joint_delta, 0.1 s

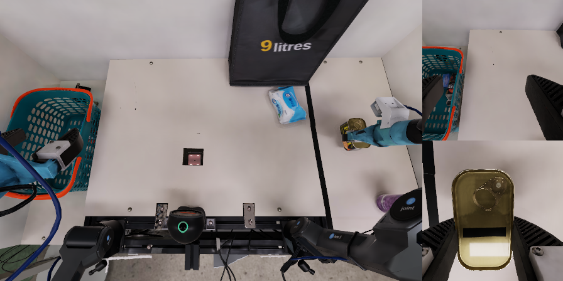R joints -44 96 -66 12 55 -49, 284 -486 215, 24 1 -97, 2 -100 -1, 53. L joints -2 42 -67 -1 68 0, 211 283 470, 78 -2 -63, -1 -100 2, 95. Camera 92 -33 827, 29 1 -96, 0 -100 -1

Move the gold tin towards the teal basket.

R544450566494478541492
